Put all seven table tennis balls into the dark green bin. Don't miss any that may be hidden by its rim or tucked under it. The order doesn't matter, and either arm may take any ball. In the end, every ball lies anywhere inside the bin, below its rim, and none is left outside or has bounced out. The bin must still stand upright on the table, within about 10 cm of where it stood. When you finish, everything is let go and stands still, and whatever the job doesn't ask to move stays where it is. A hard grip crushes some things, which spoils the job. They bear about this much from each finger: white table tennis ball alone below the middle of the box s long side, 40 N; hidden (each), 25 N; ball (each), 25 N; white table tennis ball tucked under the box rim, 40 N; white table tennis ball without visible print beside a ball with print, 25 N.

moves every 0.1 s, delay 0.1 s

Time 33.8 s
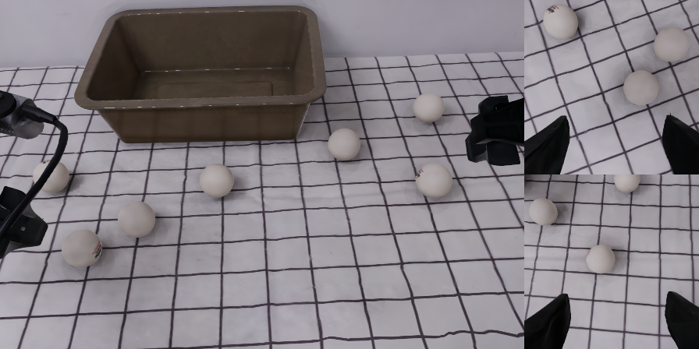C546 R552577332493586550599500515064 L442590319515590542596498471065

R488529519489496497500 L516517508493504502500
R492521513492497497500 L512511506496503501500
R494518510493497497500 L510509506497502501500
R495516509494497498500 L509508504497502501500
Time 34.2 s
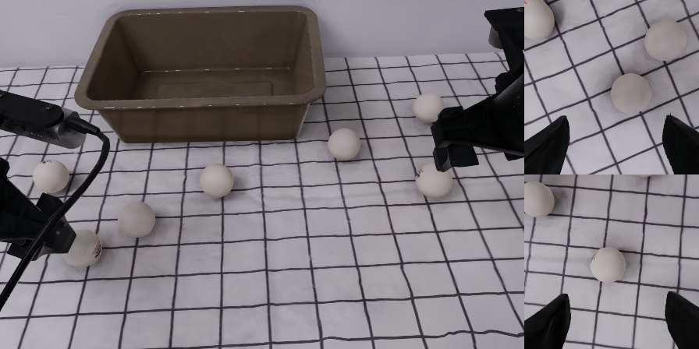C546 R549585337494591541598499518064 L446595320514593535595498468065

R494516509495497498500 L509508504497502501500
R495514507496498498500 L508506504
R495511505497498499500 L506505503
R497509504497498499500 L506504503499501500500
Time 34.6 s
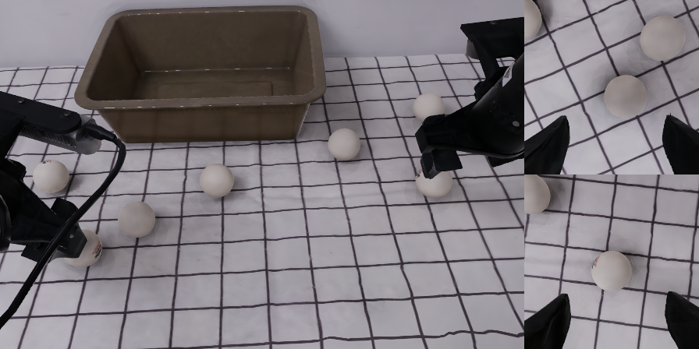C546 R548590339494593536598498520064 L447597321514594532594498467065

R497508504497498499500 L506503503
R497508504497498499500 L506503503499501500500
R496508504497498499500 L505503503
R497508503498498499500 L505503503499502501500
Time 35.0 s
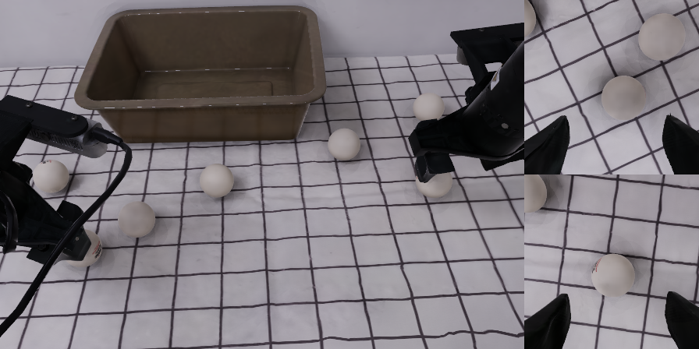C546 R547592340494594533598499521064 L448598321513594531594498467065

R497505502 L505502503
R498503502 L505501503
R498501502 L504500502
R499500502 L503501501
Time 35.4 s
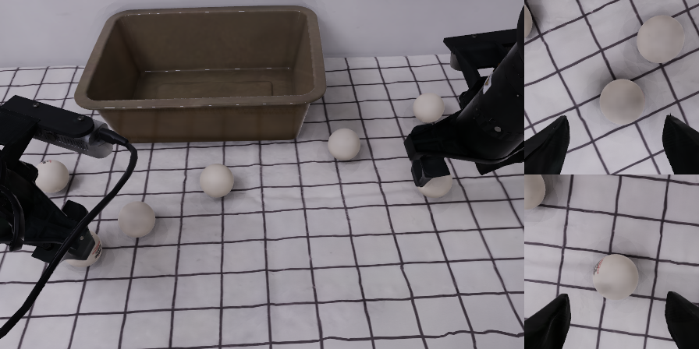C546 R547594340495595532598499521064 L448599322513594531594498466065

R499500502 L503501501
R499500502 L503501501
L502500500
hold
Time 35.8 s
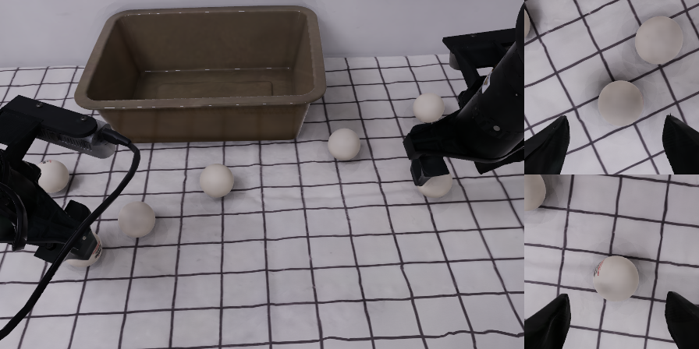C546 R547594341494595532598499521064 L449599322513594531594498465065

hold
hold
hold
R498511505 L503511503
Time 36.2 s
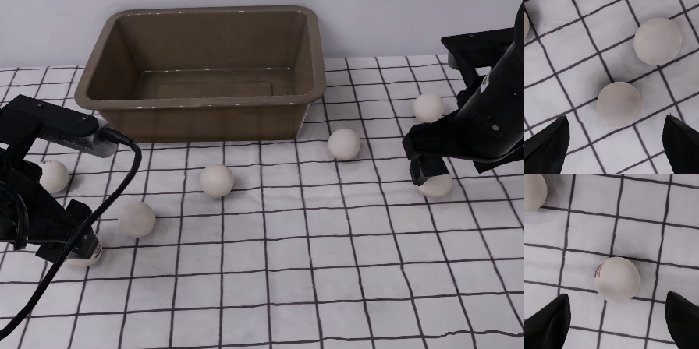C546 R546594341494595532598498522064 L449599322513594531594498465065

R497523510 L507522507
R497527512500500499495 L507527509500499499495
R497526513500500500495 L506525511501499499495
R498517510501500500492 L504517509502499499492
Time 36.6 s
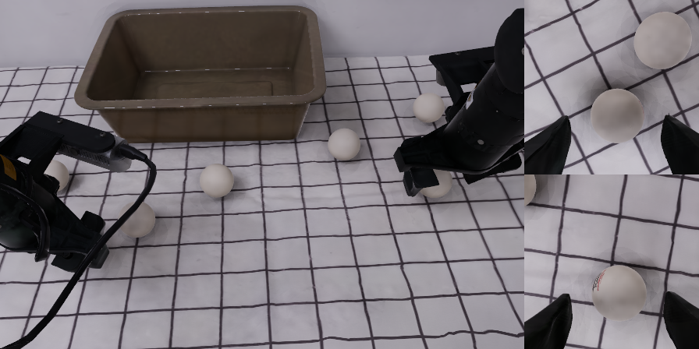C546 R546602343495595530597498523060 L450607324513595529594498466061

R499510508502501500492 L503512506502500499492
R500504505502501501492 L502505504501500499492
R500501504501501501492 L501502502501500499492
R500499502501501501492 L501501501501500500492
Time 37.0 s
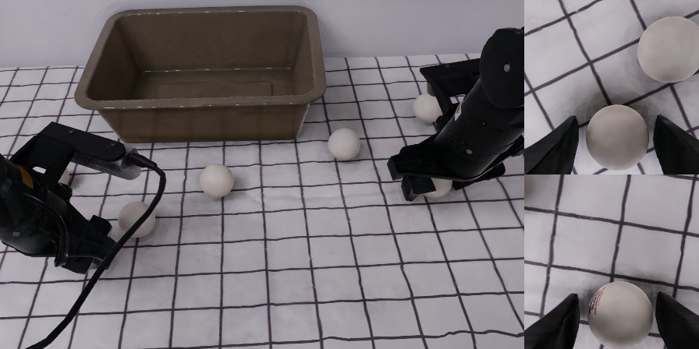C546 R545605345495595530597497524048 L451610325513595529594498466049

R500499502501501500492 L500500501501500500492
R500499501501502501492 L500500501501500500492
R500499501501502501492 L500500501501500500492
R500499501501501501492 L500500501501500500492
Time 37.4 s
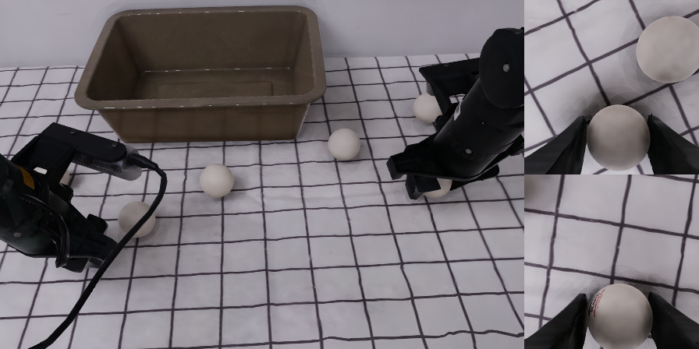C546 R545605345495595531597497524039 L451610325513595530594498466039

R500500500500501500493 L500500500500500500492
R497491503501500500495 L500492500500500500495
R493483506502498500506 L499483499500500500495
R488473511503495500500 L499470499500500500506
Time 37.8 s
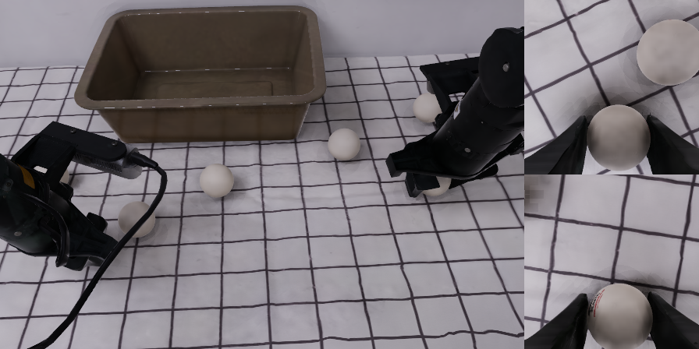C546 R544603346495595532597498523039 L451609325513595530594498466039

R484467515504493499500 L500460500
R481465517505492499500 L500470501
R479466518505492499500 L499483500
R478468518505491498500 L498493499
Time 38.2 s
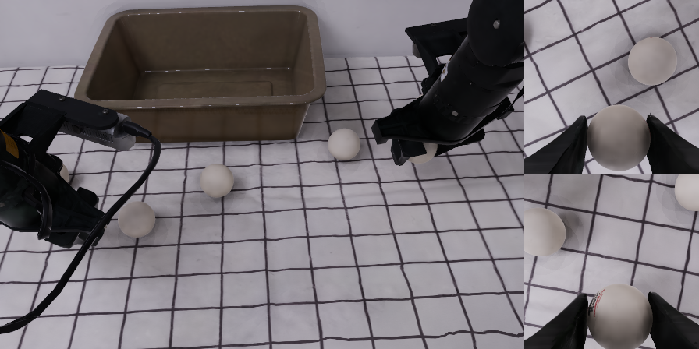C546 R539594352492593537596497528039 L452600325513594530594498465039

R477470519504491498500 L498495500
R476472520504491498500 L498495500
R476475521504491498500 L499495501
R475480521504492497500 L499495501
